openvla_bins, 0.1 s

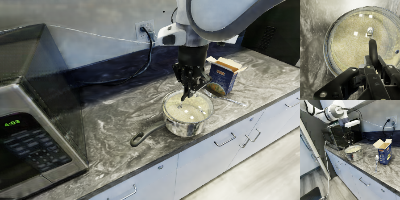R 126 -24 473, 11 73 68, 58 50 -64, 14. Camera 466, -8 -74 -67

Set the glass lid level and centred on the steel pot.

128 128 128 128 128 128 0
